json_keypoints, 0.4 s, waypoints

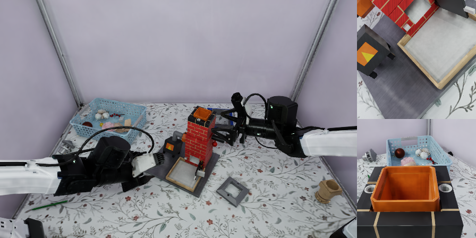R 344 -113 224, 44 88 -19, 90 -44 0, 91. L 222 123 133, 55 -56 -62, -83 -31 -46, 51. Camera -184 17 678, 77 1 -64, 1 -100 -1
{"right": {"points": [291.3, -218.3, 246.5, 293.8, -88.1, 224.2, 393.2, -137.2, 223.9]}, "left": {"points": [155.8, 189.7, 207.4, 192.4, 111.8, 116.6, 251.3, 134.0, 148.8]}}

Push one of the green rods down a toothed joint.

{"right": {"points": [314.6, -271.4, 240.7, 301.0, -140.0, 247.9, 406.4, -176.7, 251.9]}, "left": {"points": [162.9, 264.9, 233.3, 167.2, 237.7, 112.0, 228.5, 251.6, 128.5]}}
